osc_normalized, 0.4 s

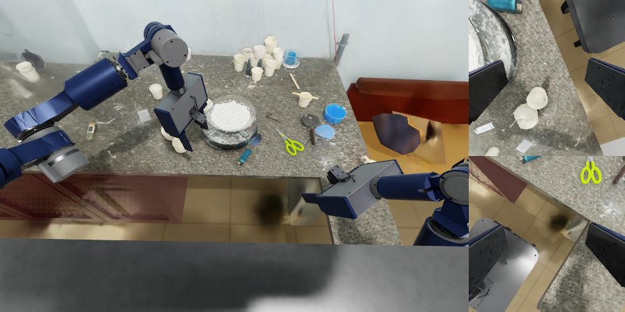R 371 -229 176, 39 26 -88, 57 -83 0, 86. L 545 117 164, -6 -13 -99, -91 42 0, 86. Base. Head 0 57. Camera 120 2 713, 54 -1 -84, 1 -100 2

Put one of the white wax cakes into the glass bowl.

[0.000, 0.000, 0.000, 0.000, 0.000, 0.000, -1.00, 0.000, 0.000, 0.000, 0.000, 0.000, 0.000, -1.00, 0.123, 0.000, 0.000, 0.000, 0.000]
